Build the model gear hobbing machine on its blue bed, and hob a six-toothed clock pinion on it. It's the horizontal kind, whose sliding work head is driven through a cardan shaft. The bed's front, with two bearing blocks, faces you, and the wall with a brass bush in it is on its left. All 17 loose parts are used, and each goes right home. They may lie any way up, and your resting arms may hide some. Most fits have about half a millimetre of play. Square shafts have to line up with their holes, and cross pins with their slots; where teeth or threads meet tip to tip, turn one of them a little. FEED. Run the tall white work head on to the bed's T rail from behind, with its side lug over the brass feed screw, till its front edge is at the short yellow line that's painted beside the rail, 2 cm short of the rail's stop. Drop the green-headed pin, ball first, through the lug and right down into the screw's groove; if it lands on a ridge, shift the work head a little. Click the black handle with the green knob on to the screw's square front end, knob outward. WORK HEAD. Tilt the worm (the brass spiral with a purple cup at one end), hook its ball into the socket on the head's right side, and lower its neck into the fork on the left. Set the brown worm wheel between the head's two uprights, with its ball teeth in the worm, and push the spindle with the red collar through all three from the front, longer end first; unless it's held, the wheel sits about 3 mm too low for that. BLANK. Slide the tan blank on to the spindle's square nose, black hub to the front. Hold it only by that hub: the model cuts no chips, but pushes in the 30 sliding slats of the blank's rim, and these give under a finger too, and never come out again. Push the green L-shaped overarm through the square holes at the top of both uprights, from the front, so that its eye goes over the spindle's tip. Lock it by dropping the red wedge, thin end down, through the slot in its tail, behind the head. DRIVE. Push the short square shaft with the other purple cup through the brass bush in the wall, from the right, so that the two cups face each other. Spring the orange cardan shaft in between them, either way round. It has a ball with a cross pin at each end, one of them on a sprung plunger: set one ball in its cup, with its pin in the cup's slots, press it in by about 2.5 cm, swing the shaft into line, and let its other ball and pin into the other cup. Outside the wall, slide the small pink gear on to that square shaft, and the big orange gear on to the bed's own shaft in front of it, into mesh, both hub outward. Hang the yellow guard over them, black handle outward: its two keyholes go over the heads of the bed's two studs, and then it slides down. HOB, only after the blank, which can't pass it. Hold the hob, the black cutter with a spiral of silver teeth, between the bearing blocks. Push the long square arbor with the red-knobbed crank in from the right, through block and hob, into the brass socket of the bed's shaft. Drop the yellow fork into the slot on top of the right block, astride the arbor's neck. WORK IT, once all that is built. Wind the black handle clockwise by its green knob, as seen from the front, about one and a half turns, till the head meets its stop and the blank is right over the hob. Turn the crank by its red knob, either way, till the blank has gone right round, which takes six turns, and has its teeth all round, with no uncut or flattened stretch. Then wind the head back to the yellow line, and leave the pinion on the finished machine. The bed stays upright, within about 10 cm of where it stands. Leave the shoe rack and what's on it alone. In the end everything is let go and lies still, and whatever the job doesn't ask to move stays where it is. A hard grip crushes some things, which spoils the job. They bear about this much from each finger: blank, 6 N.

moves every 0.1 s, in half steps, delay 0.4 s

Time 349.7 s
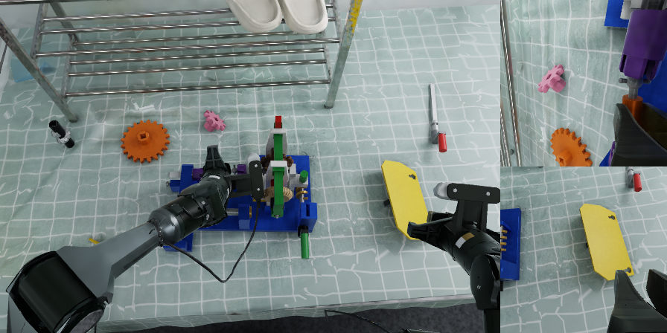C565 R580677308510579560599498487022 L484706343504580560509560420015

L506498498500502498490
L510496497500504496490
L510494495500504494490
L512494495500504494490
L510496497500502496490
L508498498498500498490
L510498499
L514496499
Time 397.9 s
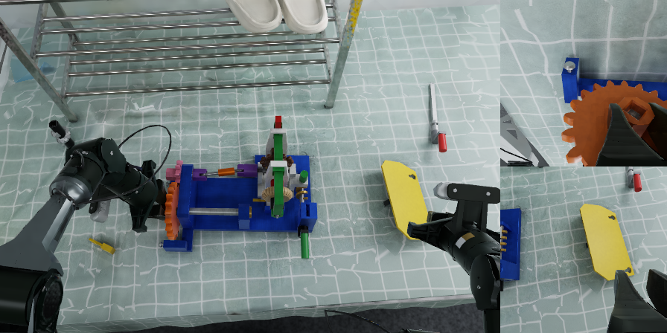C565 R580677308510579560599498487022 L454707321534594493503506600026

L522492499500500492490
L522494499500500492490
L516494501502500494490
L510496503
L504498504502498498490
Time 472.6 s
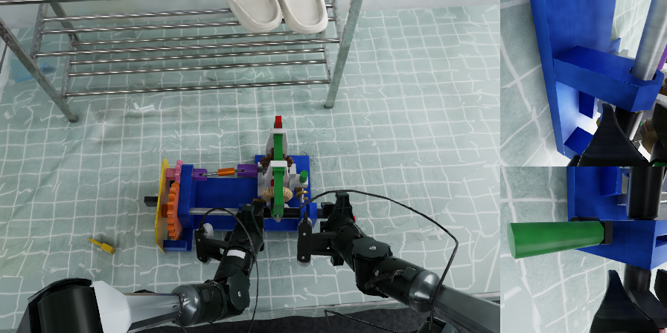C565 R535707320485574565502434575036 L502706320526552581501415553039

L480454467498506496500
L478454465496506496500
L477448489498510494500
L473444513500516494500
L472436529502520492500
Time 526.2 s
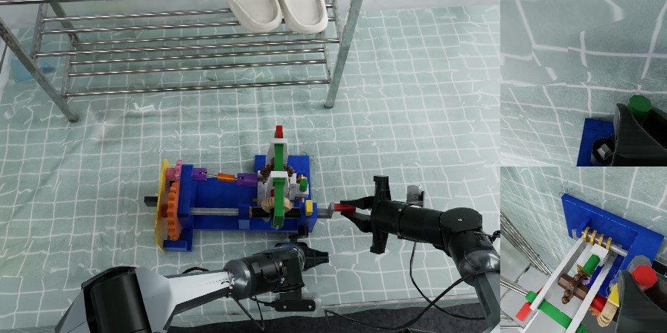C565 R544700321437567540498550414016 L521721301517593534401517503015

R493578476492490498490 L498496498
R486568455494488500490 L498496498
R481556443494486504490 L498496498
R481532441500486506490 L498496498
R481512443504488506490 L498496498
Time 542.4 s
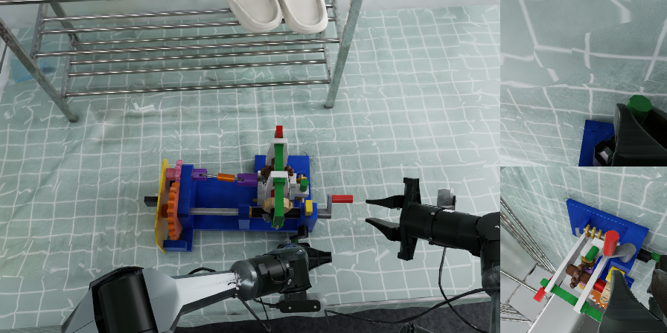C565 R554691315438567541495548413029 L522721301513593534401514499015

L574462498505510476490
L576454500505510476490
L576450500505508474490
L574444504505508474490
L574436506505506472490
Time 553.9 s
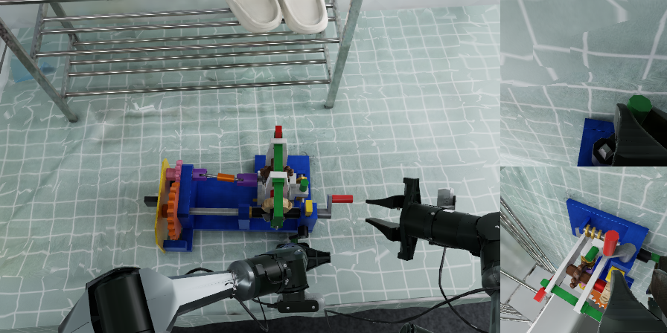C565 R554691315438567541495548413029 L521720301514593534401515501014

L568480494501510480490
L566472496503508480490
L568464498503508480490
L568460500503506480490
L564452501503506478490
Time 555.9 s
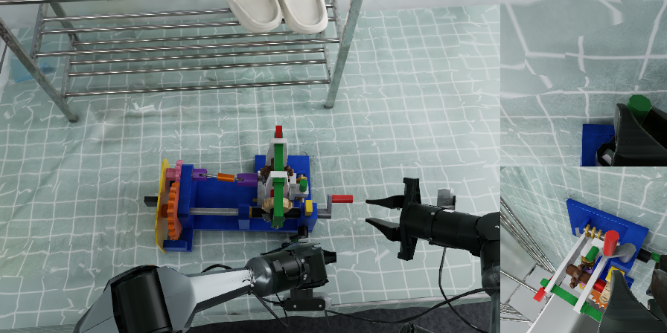C565 R554691315438567541495548413029 L521721301502595531400502501014

L509448515505494482490
L507450514505494484490
L501456512505494486490
L495460512503494488490
L491462512503494490490
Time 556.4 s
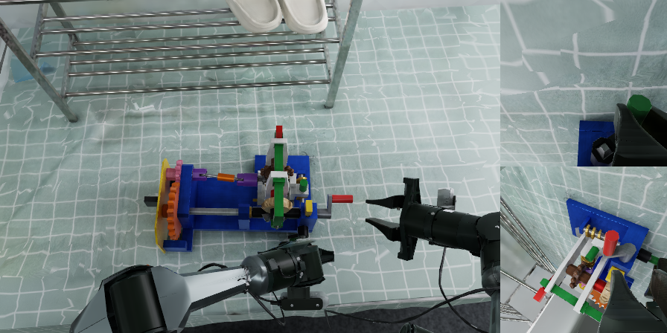C565 R554691315438567541495548413029 L520719301503595531400503501014

L485468509502494492490
L479472509502494496490
L474478509502494498490
L472478508502494500490
L470484508502494502490
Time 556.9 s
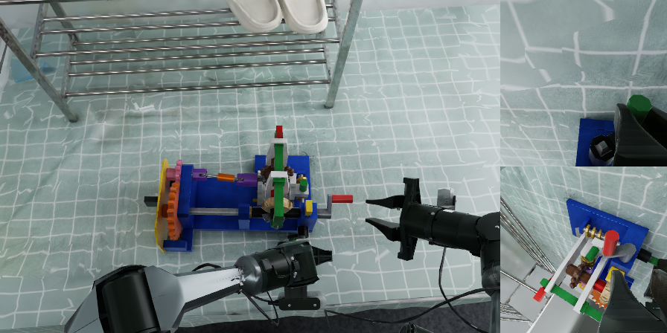C565 R554691315438567541495548413029 L520719301507595531400507501014

L466490508502494506490
L462494508502494506490
L464500506502494508490
L464508502502496508490
L464512502499496510490
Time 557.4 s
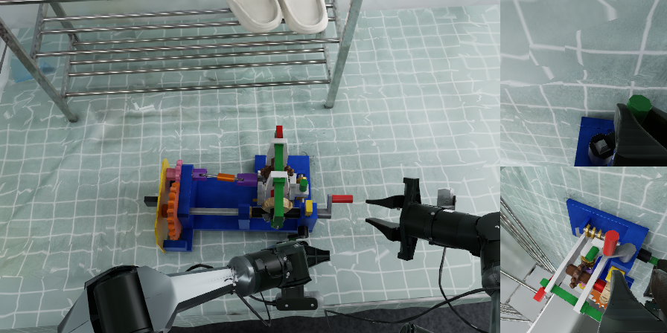C565 R554691315438567541495548413029 L520719301512594531401512501014

L470516498499498510490
L474520497499500510490
L478524493500500508490
L486524493500500508490
L494524494500500506490
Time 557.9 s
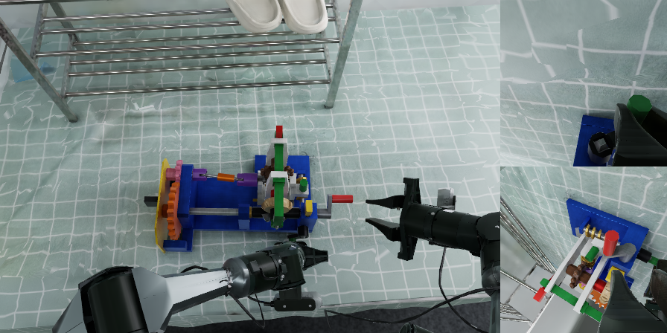C565 R554691315438567541495548413029 L520719301516593533401516502014

L502524494498502504490
L504524494
L510524495500502502490
L518522495500504500490
L526522493500504498490
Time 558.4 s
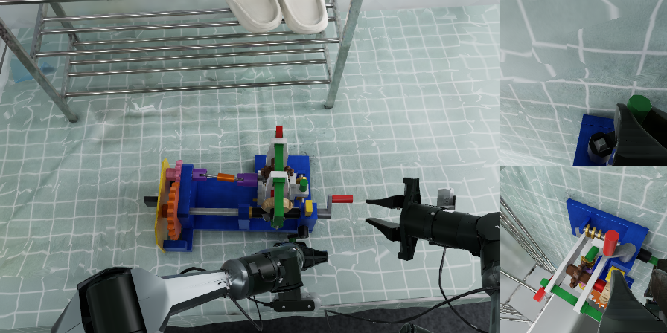C565 R554691315438567541495548413029 L520719301517593534401517502014

L528520494
L534518494500506494490
L540516494500506494490
L546514494500508492490
L550510495501508490490
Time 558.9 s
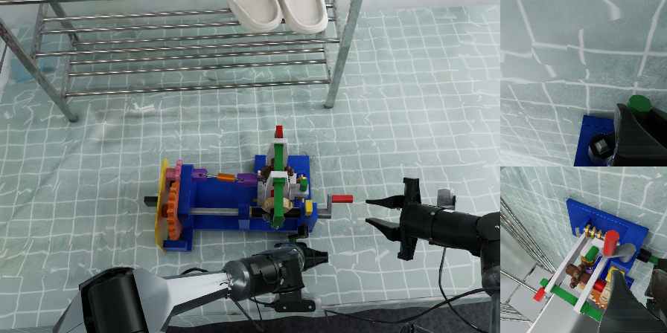C565 R554691315438567541495548413029 L520720301516593534401516501014

L552504495503508490490
L558500495503508488490
L562496495503508486490
L566492494501508484490
L568484496501508484490
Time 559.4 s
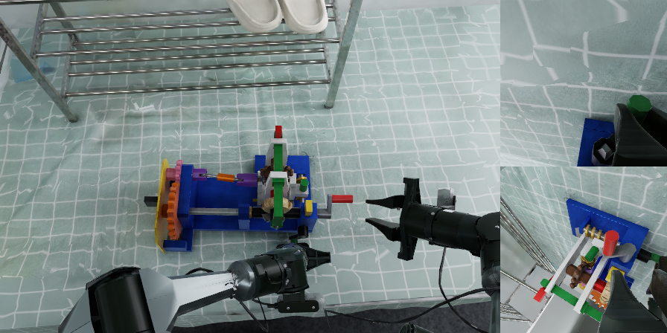C565 R554691315438567541495548413029 L521720301514593534401515500014

L568476496503510484490
L566470498503508482490
L566462500503508480490
L566454500503508478490
L564454499505508476490
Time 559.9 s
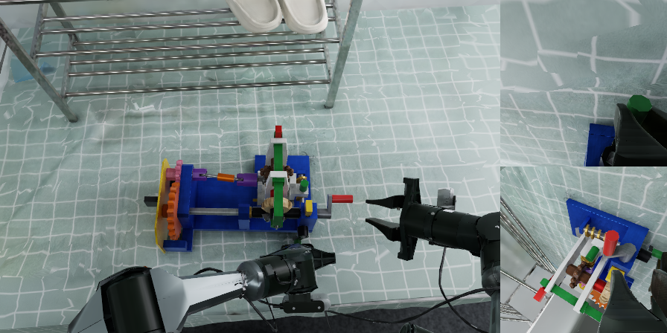C565 R554691315438567541495548413029 L523722301511593534401512500014

L562448503505506476490
L560440505505504476490
L560436507505504476490
L556444507505504478490
L552452505505504478490
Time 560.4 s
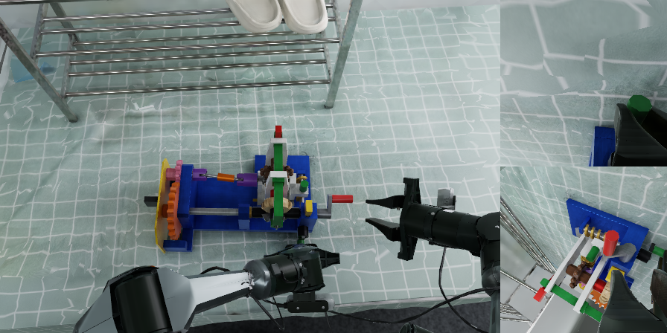C565 R554691315438567541495548413029 L525722301509594533400510501014

L550456505505504478490
L548460505503502480490
L544464504503502480490
L542470504503502482490
L542470504503502482490
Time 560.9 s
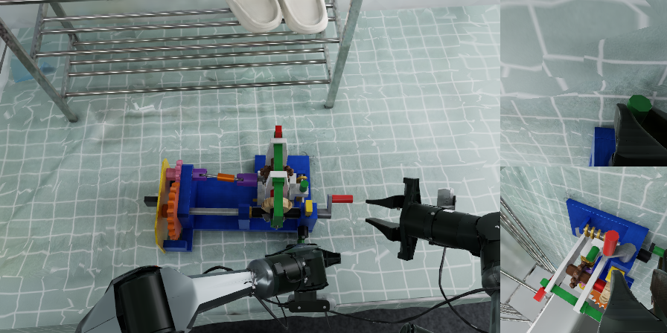C565 R554691315438567541495548413029 L525722301507594533400507501014

L542470504503502482490
L542470504503502482490
L542470504503502482490
L542470504503502482490
L538470504503502482490
L532472504503502484490
L518478503503500490490
L492504502
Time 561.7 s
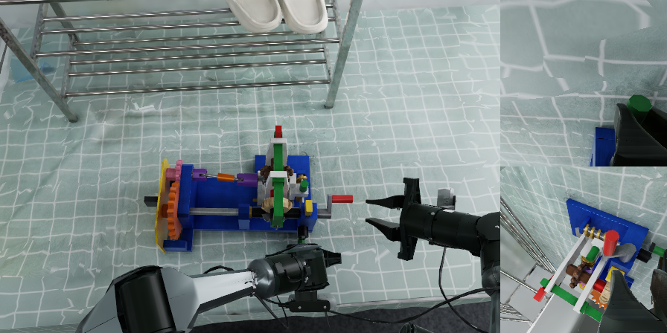C565 R554691315438567541495548413029 L525722301508594532400508501014

L490534499498502508490
L492534500498504508490
L492532500500504508490
L490528499500502508490
L490522499498502506490
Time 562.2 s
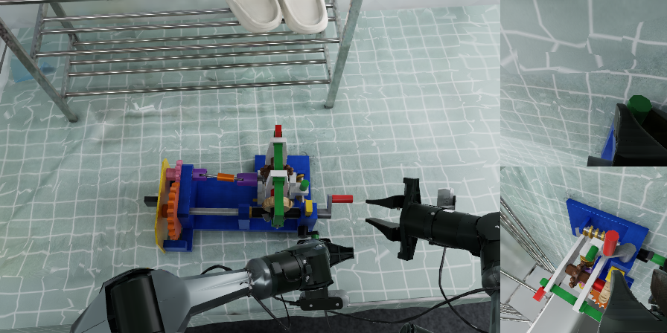C565 R554691315438567541495548413029 L531714301518592534402519500014

L490516499
L490512501
L490508501
L492506502
L492504502
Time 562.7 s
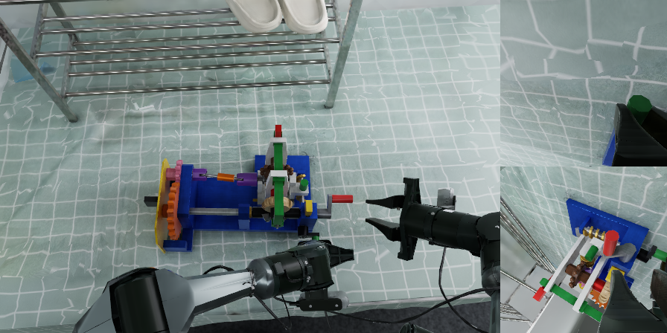C565 R554691315438567541495548413029 L532716301518592534402518502014

L492504502
L494504502
L494502500
L494502500
L496502500
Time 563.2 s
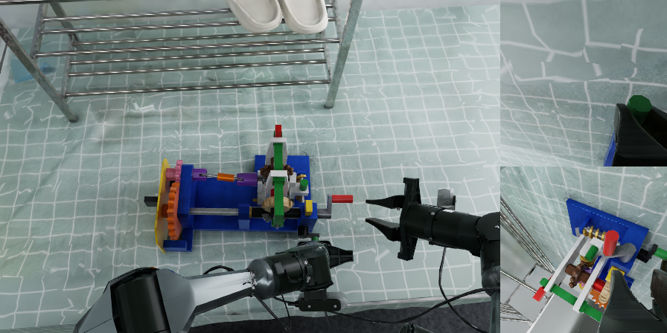C565 R554691315438567541495548413029 L532717301518592534402518503014

L496502498
hold
L500494500500498500490
L500486502502498498490
L502478504
L502472506502498496490
L502466508504498494490
L504458508504498494490
L506454508504498494490
L505450510504498492490
L505450510504498492490
L499456510504498494490
L493462510504498498490
L487466509504498500490
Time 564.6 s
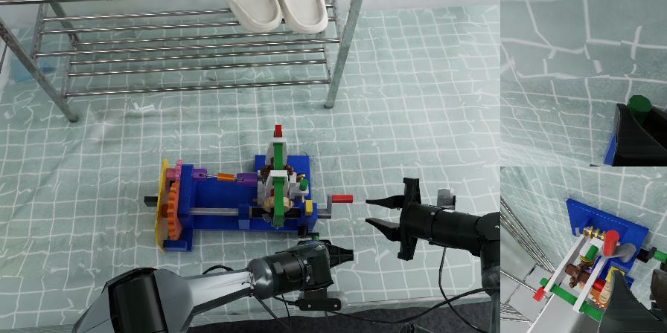C565 R554691315438567541495548413029 L531715301518592534402518503015

L483470511502498502490
L477474509
L474478509502496504490
L469484510502496506490
L467488510500494506490
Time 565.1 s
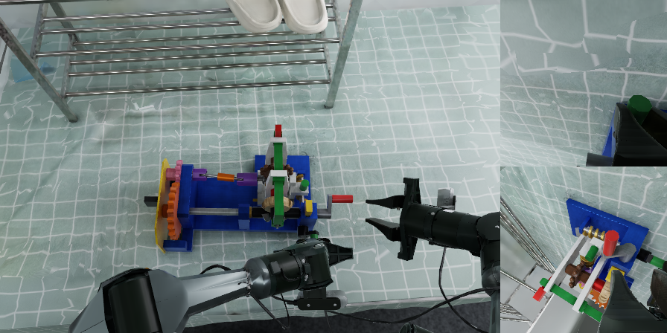C565 R554691315438567541495548413029 L530712301517592534402518503015

L464494508500494506490
L462498508500494508490
L460504508500494508490
L464506508498494508490
L464512506498496508490
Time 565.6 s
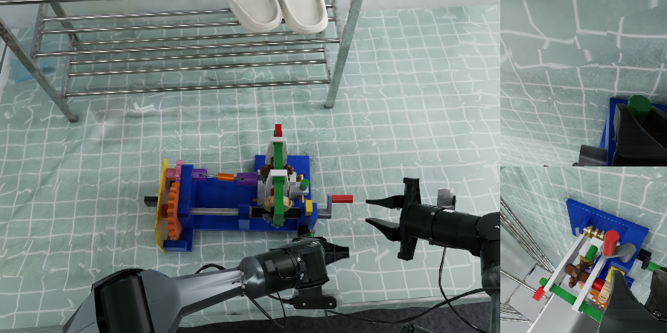C565 R554691315438567541495548413029 L528710301517593534401517503015

L464516504498496508490
L464520504498496508490
L472520503498498506490
L478518503
L482514501
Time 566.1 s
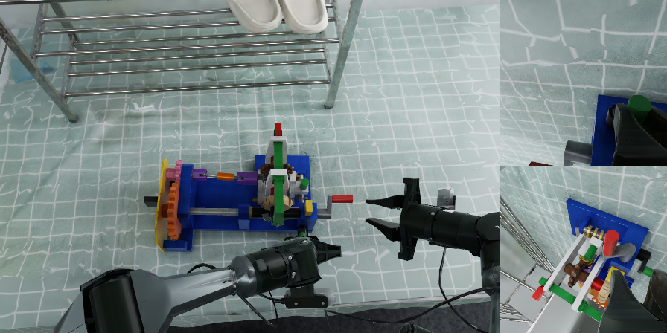C565 R554691315438567541495548413029 L524710302515593534401515502015

L482514501500494500490
L484506501500494500490
L484510499
L484514499502496500490
L484516499
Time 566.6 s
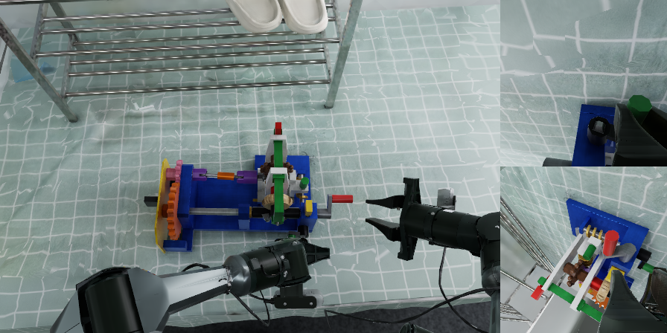C565 R554691315438567541495548413029 L519715302512594532401512503014

L488516495500498502490
L492516492500500502490
L497520490
L497520490500500502490
L502518492500500500490
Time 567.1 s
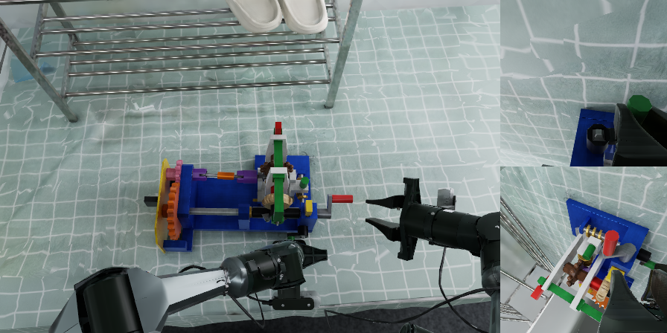C565 R554691315438567541495548413029 L519717301515593533401515503014

L509518490500502498490
L515516491500502496490
L517514491
L521510491500504496490
L525506489500504496490
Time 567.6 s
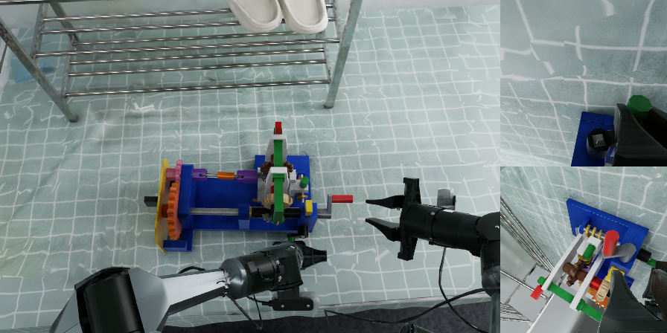C565 R554691315438567541495548413029 L520718301516593534401516503014

L531504490502504494490
L537500490502506492490
L541496490503506490490
L545490490503506490490
L547486490503506488490
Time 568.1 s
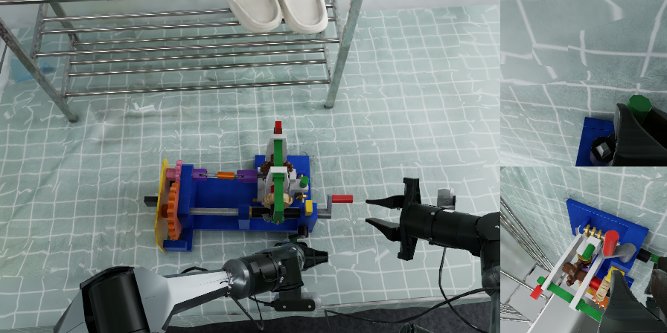C565 R554691315438567541495548413029 L521720301517593534402517503014

L551482491505506486490
L547480490505506486490
L549476491505506486490
L553470491505508486490
L555466491505508486490
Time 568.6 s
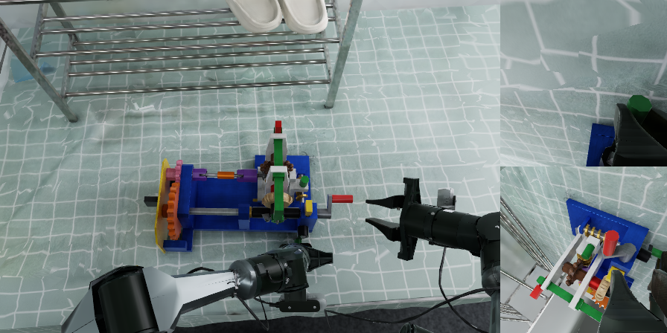C565 R554691315438567541495548413029 L523722301518592534402518503014

L549466491505506488490
L547460490505506488490
L549456491505506488490
L548452493505508486490
L546454492505508486490
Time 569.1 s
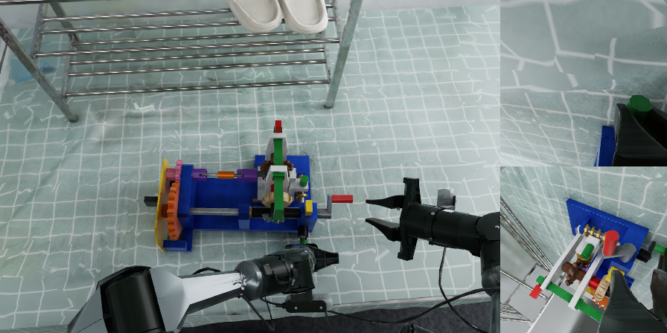C565 R554691315438567541495548413029 L527722301519592534402519502014

L538452494503506490490
L536450496505504490490
L534452498504504492490
L526454501504504492490
L522454503504502492490
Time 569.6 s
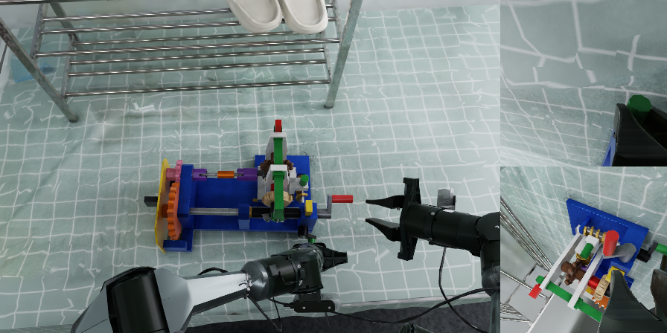C565 R554691315438567541495548413029 L531720301521592535402521503014

L520452507504502492490
L520454507504502492490
L514454509504502494490
L507454510504500494490
L503452512504498496490
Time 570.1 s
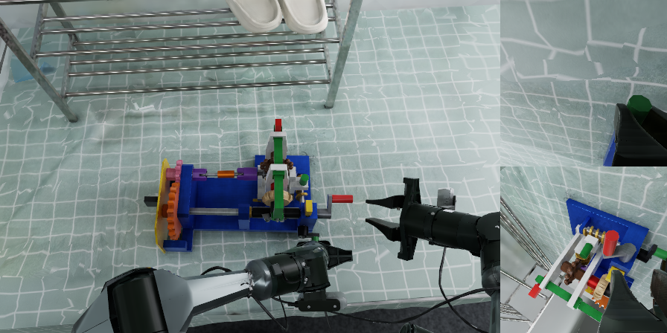C565 R554691315438567541495548413029 L532716301520592534402520502015

L495456512
L491460512504498498490
L485464509502498500490
L485470509
L479474509502498502490
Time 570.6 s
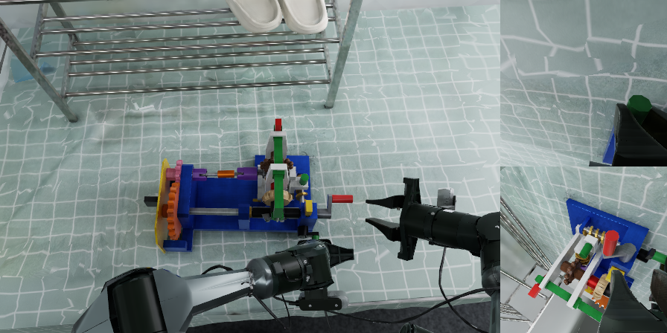C565 R554691315438567541495548413029 L531714301518592534402518502015

L476480509502496504490
L472484508502496506490
L470488508500496506490
L466494506500496506490
L462498506500494508490
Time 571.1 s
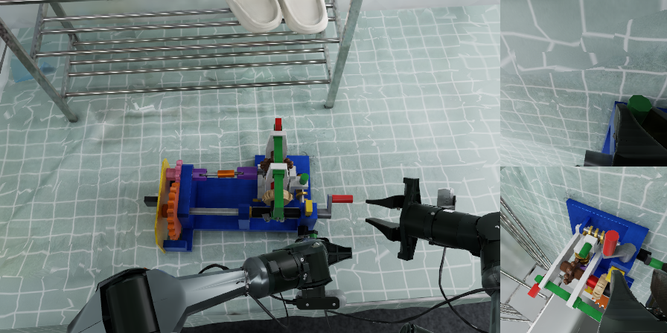C565 R554691315438567541495548413029 L530712301517593534402517503015

L460504506499494510490
L462508506497494510490
L474508503498496506490
L484506501
L492504500500498502490
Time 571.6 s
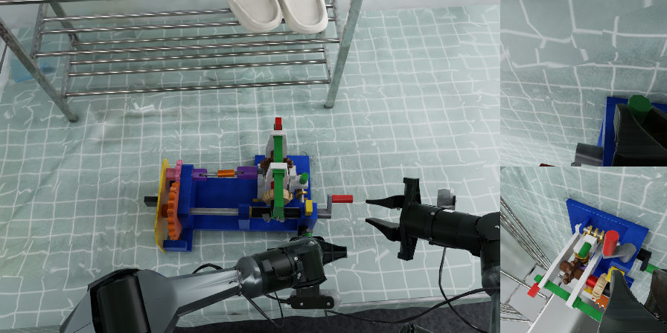C565 R554691315438567541495548413029 L527710301516593534401517503015

L498502498500500500490
L502500496
L506500494500502498490
L506500496
L504500498
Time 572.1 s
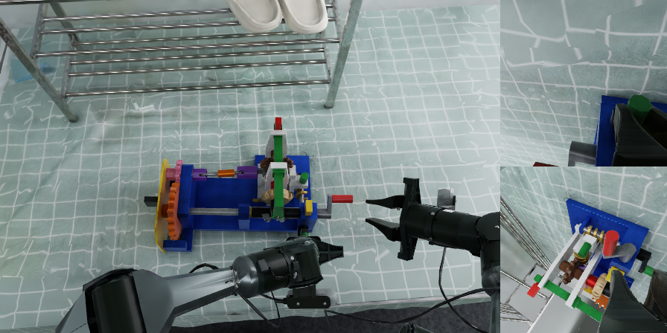C565 R554691315438567541495548413029 L525710301516593534401516503015

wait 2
L494504500500498500490
L486506501500498502490
L480510503500498506490
L476512503500496508490
L470514502497496510490
L466518502497496512490
L460520504497494512490
L458522504497494514490
L458524506497494514490
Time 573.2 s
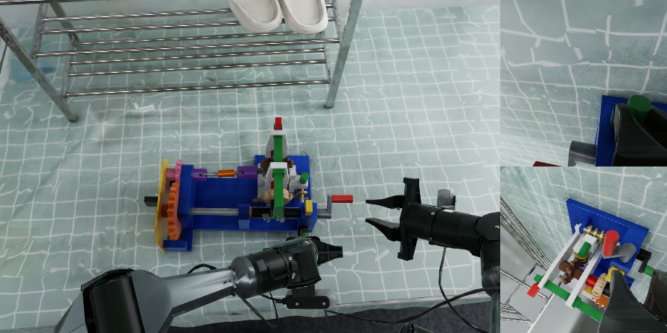C565 R554691315438567541495548413029 L525710301517593534401517503015

L468524500498496508490
L480520497498498502490
L492506498500500498490
L502492496502500496490
L508482498502500494490
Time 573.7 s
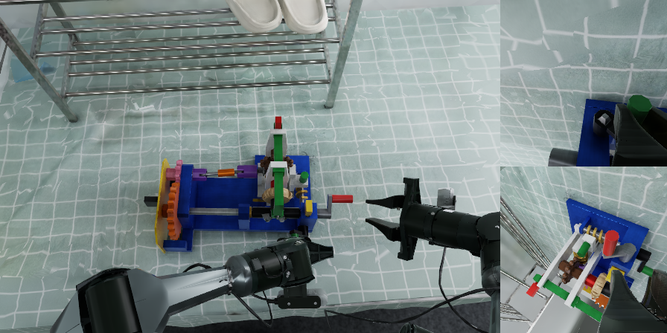C565 R554691315438567541495548413029 L520713301512594533401512501015

L512476499502500492490
L518474499505502490490
L516474499505502490490
L514474499504502492490
L514476499502502492490
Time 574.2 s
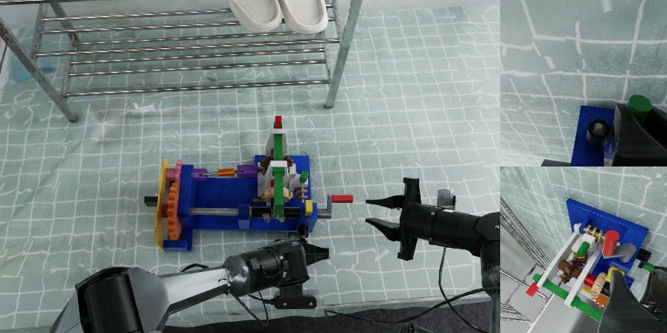C565 R554691315438567541495548413029 L519715301512594532401512502015

L514476499502502492490
L514476499504502492490
L514476499504502492490
L512480499502502492490
L510486499
L508492498
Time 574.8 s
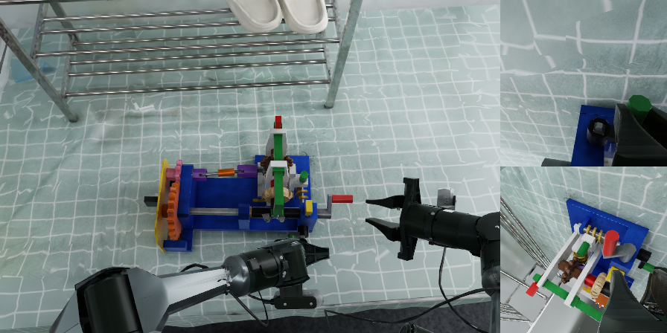C565 R554691315438567541495548413029 L519715301513594532401513501015

L504496498
L504498498
hold
hold
hold
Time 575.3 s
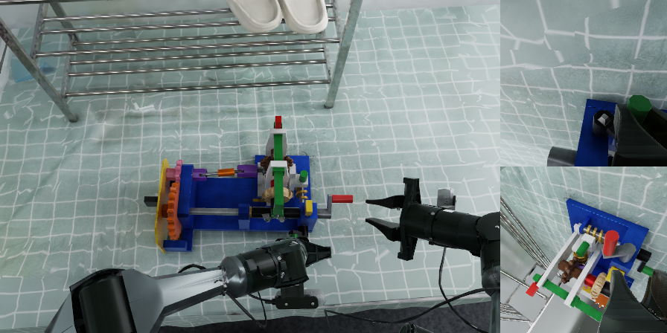C565 R554691315438567541495548413029 L520712301516593533401516502015

L500500500500500500515
L498500502500498500515
L498500504500498500512
L496502508
L494502508
L494502508
L494504508
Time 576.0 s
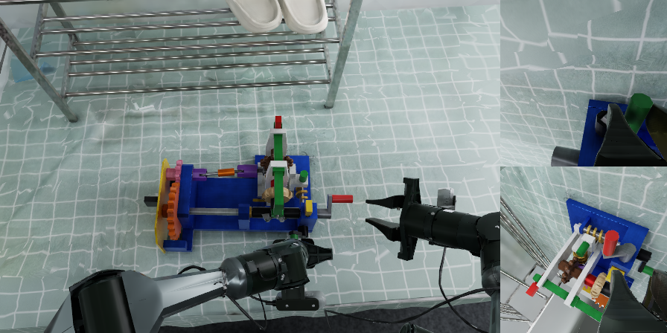C565 R554691315438567541495548413029 L521712301516593533401516503028

L494504508
L496504508
L496504506
L498502504
hold
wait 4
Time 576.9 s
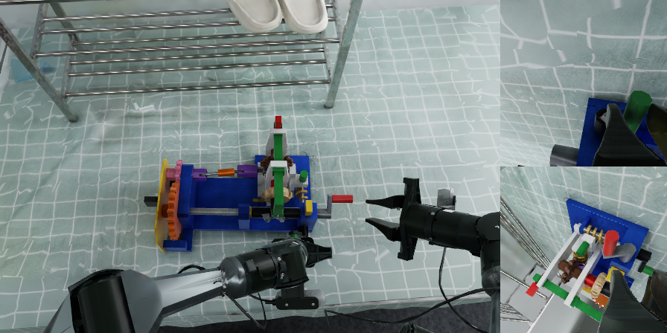C565 R554691315438567541495548413029 L521712301516593533401517502029

L493468484
L488434469
L484408455
L483396447
L486430459
L489466475
L491492489
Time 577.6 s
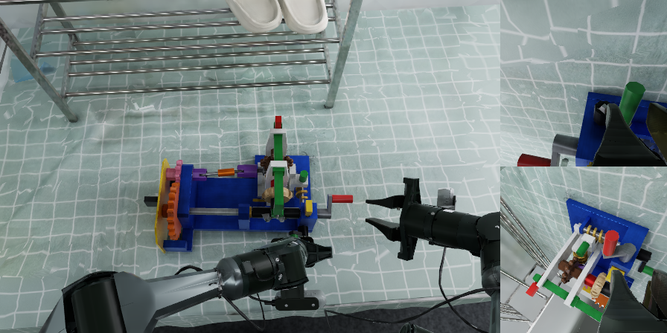C565 R554691315438567541495548413029 L520706300517593534401517502029

L494498494
L496498494
L496498494
L498498496
hold
